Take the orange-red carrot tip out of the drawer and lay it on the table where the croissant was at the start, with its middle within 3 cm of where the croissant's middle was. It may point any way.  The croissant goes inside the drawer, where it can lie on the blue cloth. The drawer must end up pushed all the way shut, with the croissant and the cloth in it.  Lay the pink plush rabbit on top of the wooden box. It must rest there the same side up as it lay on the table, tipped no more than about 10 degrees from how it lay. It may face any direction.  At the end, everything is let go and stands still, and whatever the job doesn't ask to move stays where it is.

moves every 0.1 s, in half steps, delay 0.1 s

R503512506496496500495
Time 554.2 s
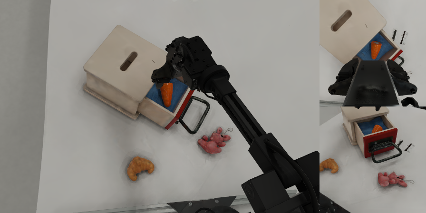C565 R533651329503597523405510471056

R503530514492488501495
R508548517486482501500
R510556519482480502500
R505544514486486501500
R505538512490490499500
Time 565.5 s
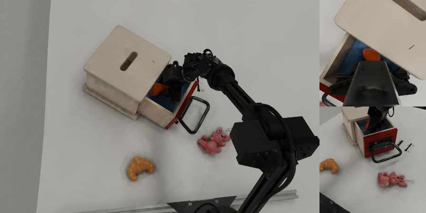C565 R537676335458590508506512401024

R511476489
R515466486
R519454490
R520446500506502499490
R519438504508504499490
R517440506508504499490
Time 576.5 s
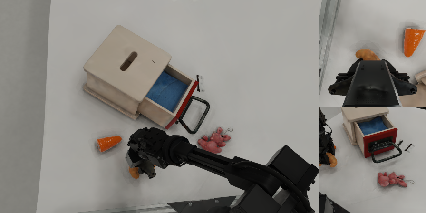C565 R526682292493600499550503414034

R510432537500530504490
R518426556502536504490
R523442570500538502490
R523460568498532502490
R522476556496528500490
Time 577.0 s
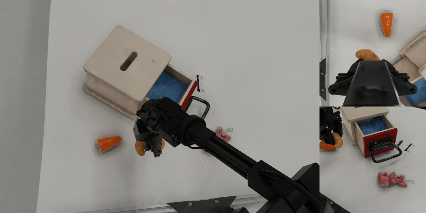C565 R528666302493600502531504405034

R522482556498528500490
R522486562498528500490
R524488562496528500490
R527496564496528500490
R527502568498530502490
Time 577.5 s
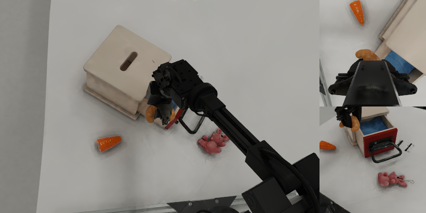C565 R532659317493600504511505401034

R525506564496528502490
R522522562496528502490
R520538554498528502490
R516536537498520502490
R507538513498510502490
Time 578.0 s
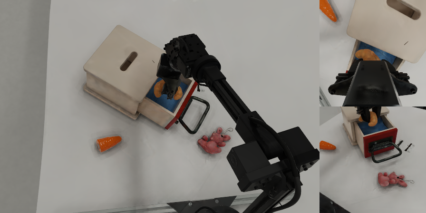C565 R537662331494600504491504400034

R502542502498508502490
R502544498496506502490
R502532496496504502490
R502526496
R500526498
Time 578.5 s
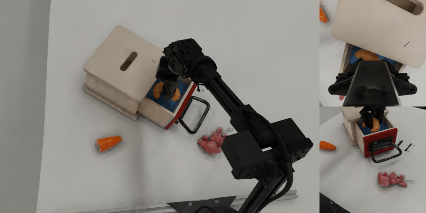C565 R537668333494600505488504401034

R502528498
R502524498
R500524498
R500526498
R502526496
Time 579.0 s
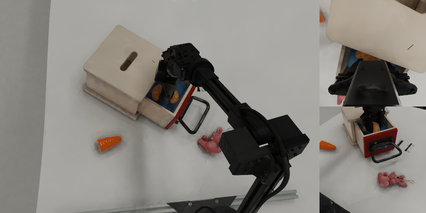C565 R537672333494600505488505401034

R502520496
R502512498498504502514
R502508498498504502512
R502508498498504502510
R502508498
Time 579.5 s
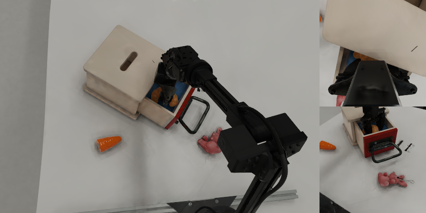C565 R537674333494600505488504401044

R502510498
R502508500
R502504500
hold
hold
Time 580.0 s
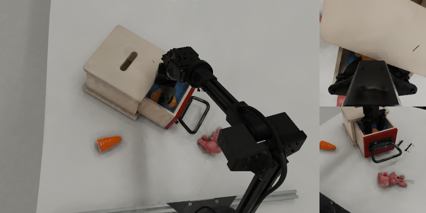C565 R537675333493600504487504401044

hold
R498472502502500502500
R498442504503502506500
R508428495506510516500
R517424492509516525500
R539442484511520527500
R556464474511520527500
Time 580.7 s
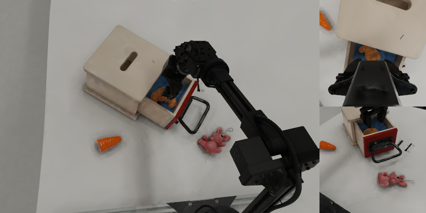C565 R539664331481598507476502403044

R565480469513520527500
R567488471513522527500
R567498469513522527500
R565508469515522525500
R546534477510520519500
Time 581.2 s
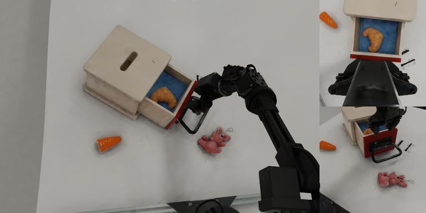C565 R552663323458589520460502408044

R525556491505518514500
R509552493501510510500
R486546505498502504500
R466540520502498500500
R454522525
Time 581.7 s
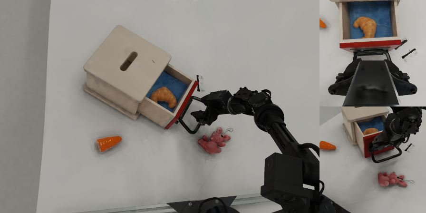C565 R556673323454583532448504415044

R444506524500492498500
R445496528502494498500
R443496530
R441496528502492498500
R443494528502494498500
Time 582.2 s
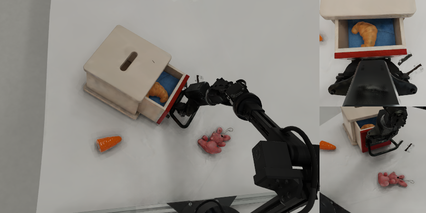C565 R545675328454583531448503414044

R460494518502494500500
R463496516502492500500
R463494516
R463496516502494498500
R469496511502494498500
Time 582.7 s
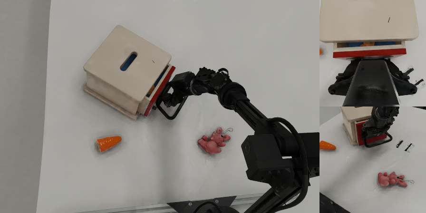C565 R537675333453583530449502414044

R473496511502494500500
R475496509502494500500
R477496508
R477496508504494498500
R477496508502494498500
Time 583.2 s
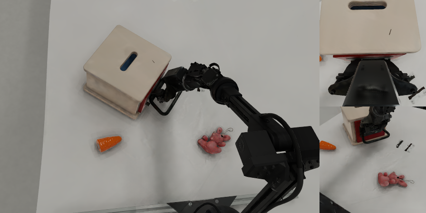C565 R533674335453583530449502414044

R479496508
R484496506
R490496503
R490496501
R490494501
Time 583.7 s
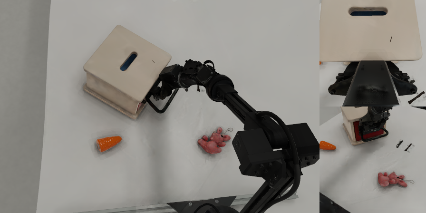C565 R531674336453583530449503414044

R492496501
R492496501
R494496501
R494496501
R496498500
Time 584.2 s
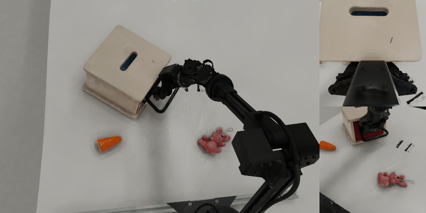C565 R531674336454584530451504413044

hold
R515482490500496498500
R532466477500490498500
R528454461495480492512
R521442452495474486512
R503446451498472484507
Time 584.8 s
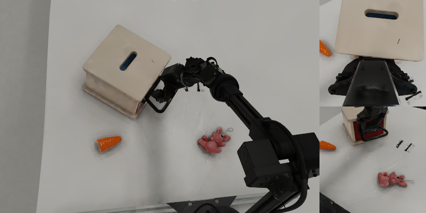C565 R532668331454586522462503408051

R483448449498470484500
R467458449498468484500
R460468448498468484500
R475480468499482492500
R471490469499480490500
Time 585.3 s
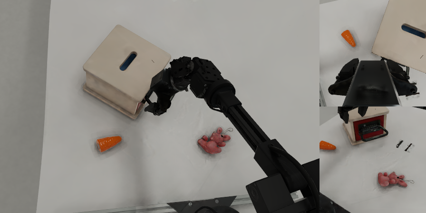C565 R526658319461592508487504401055

R464494461499476486500
R471494469501480490500
R469506469499478488500
R464522463496474482500
R471520471497480486500
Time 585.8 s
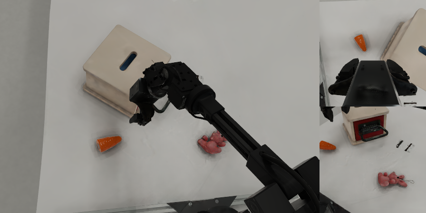C565 R517656312469595503505505400055

R471530473501478488500
R467542473503474486500
R476534478501482488500
R484544484501480488500
R489554487503474488500
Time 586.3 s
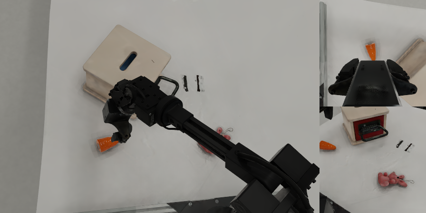C565 R509662305478598498525504403055

R495552488501478488500
R499548490501482488500
R504544498503484490500
R508544497501484490500
R510536497501486492500
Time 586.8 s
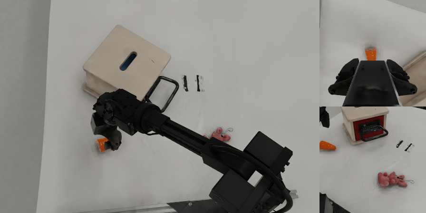C565 R505672304485599499539505408055

R510524499501492494500
R512520501499494494500
R512522503501494494500
R513524505501492494500
R512522503499492494500
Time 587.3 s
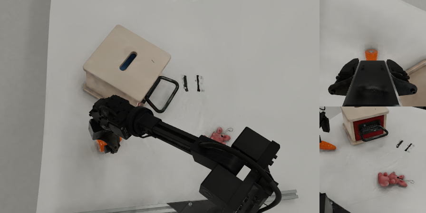C565 R505677304488599499545505411055

R512522501499492494500
R512520503502494496500
R512514501
R514510501
R512508503
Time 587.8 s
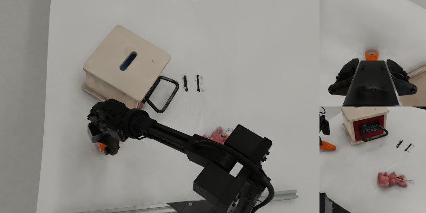C565 R505679303490600500549505413055

R512506503
R514506503
R514506503
R508504503
R506502503
R504502502
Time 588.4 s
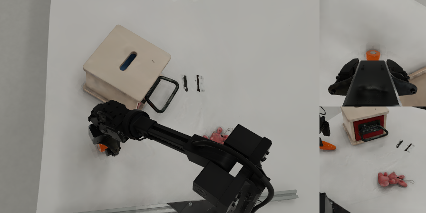C565 R505680303491600499550504414055

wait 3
R506516503500504498500
R511534507500508496500
R508540503498506496500
R506538501
R502526500
R502520498
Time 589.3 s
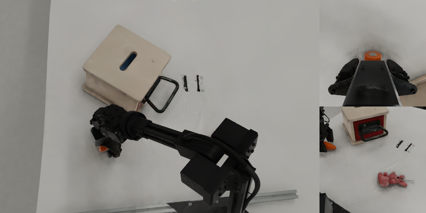C565 R507688304493600499550503414055

R500510498500504500460
R500504500500504502460
R500500500500502502460
R500498500500504500472
R500500500500504500473
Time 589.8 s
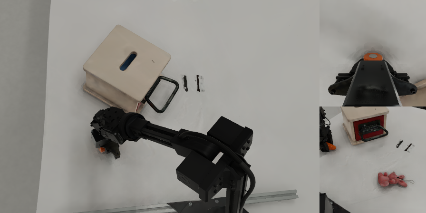C565 R507690304493600499550503413028

R500500500498502500473
R500500500500502500473
R498480502500502502490
R492460505
R492454505
R492454503502498504490
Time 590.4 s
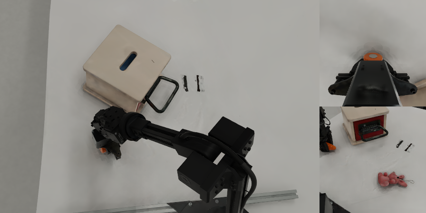C565 R508688303495600498550501413027

R492468501
R494484501
R496492500
R496492500
R496492500
R496494500
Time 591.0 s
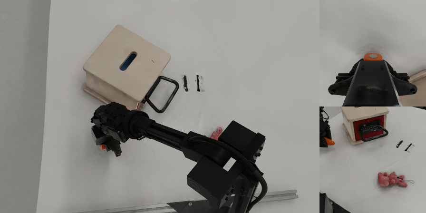C565 R507684304493600499550503413027

R496494500
R498496500
hold
hold
hold
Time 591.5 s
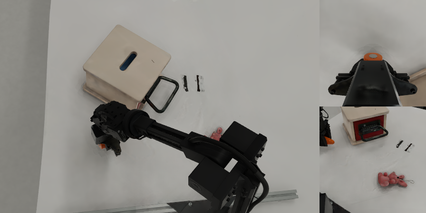C565 R507683304493600499549503413027

hold
R523498486500498500490
R543498469500494500490
R556498458500492500490
R556498458502492502490
R545498467502494502490
R537506472500496502490
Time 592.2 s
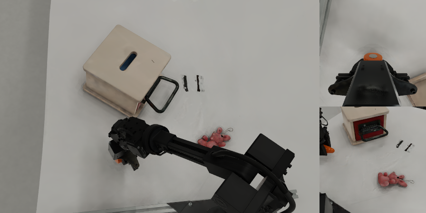C565 R517682295494600498554502416027

R534512476500494502490
R528512481
R519516486
R513520491500498500490
R511520491
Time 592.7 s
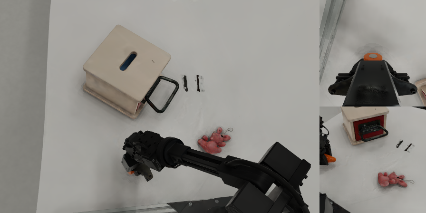C565 R524685291493600499557503418027

R509520493
R507516493498500498490
R506516495
R506520497
R506522497498498498490
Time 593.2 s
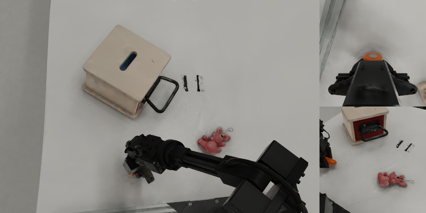C565 R524687290492600499557504418027

R506516497
R504510498498500500529
R502506498500500502529
R504506498500502500524
R504506498500500498507
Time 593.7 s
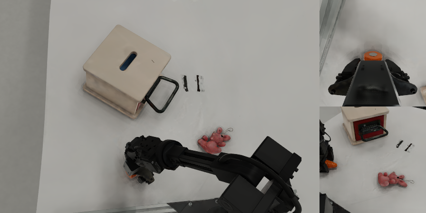C565 R525689290492600499558504419051

R502504498
hold
R502504498
hold
hold
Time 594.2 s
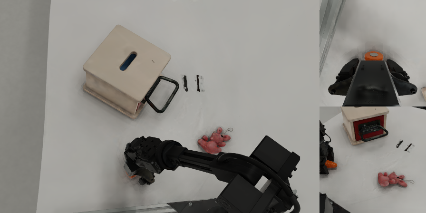C565 R525689290493600498558503419055

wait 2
R517478508500498502500
R534456517500494504500
R553454523
R557456528502500504500
R559464526
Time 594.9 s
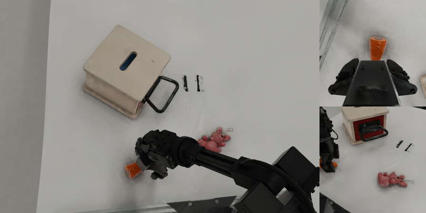C565 R533684293493600498563503422055

R559466528500502502500
R563468530500500502500
R563470530502500502500
R563472530
R567474529500500502500
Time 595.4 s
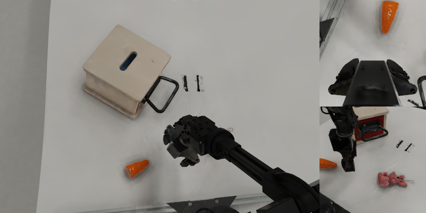C565 R548677299493600497566503425055

R568476531502500502500
R572482531500502502500
R571490527498500502500
R567494525
R559502522498504500500
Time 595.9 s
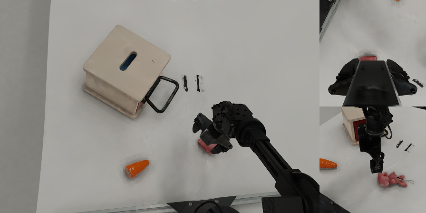C565 R565673307493600499570504429055

R548508519500502502500
R538510514
R529508513500502500500
R517502510
R509508505
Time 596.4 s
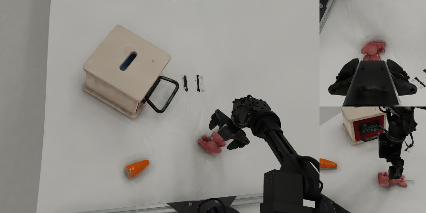C565 R574675309492600497570503429055

R504512504
R504514500
R504514500
R502514500498498502500
R502516498
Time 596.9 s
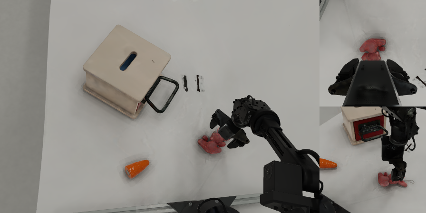C565 R575678311493600498571504429055

R502512498
R502506498
hold
hold
hold
R500516500
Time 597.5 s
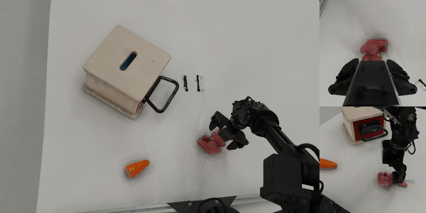C565 R576680310492600497571504430055

R502530498500502498500
R502536496
R500534496
R498526496
R500520496
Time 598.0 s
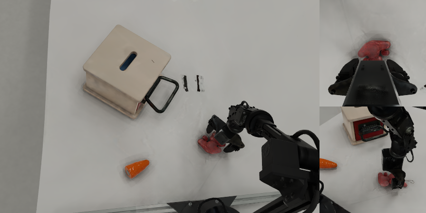C565 R576686311493600498571504430055

R500510498500498500460
R498504498500498500460
R498500500500500500460
R498500500500500500463
R498498502500500500463
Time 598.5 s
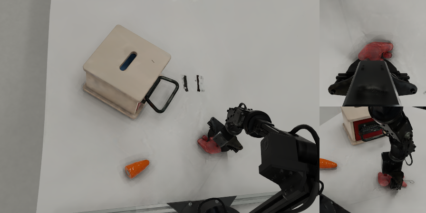C565 R576688310493600498571503429037

R498498502500500500463
R500482504
R501464508504500500490
R503456506
R503454508
R503470506
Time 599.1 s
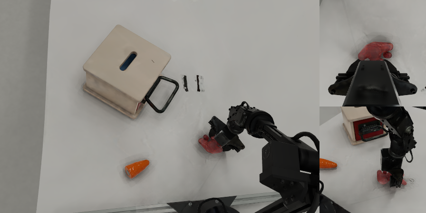C565 R576684310492600497571503430037

R503484506
R502494502
R502494502
R502494504
R502494502
R502496502
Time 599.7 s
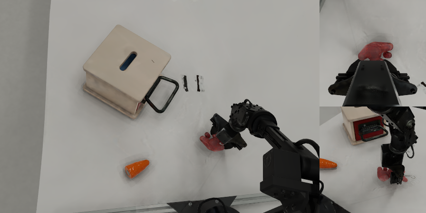C565 R576682310492600498571504430037

hold
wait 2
R485480510
R470460517500498498490
R447446534
R428440544502492498490
